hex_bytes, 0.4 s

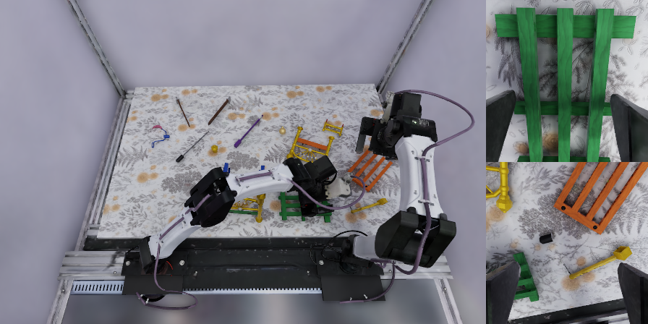R 388 741 468, 12 87 48, 97 0 -25, 84. L 218 909 372, 49 87 -1, 0 -1 -100, 84. Camera 949, -2 86 51, 100 2 0

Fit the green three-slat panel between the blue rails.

8008008008008008000007E480787A7FD7F97FF002
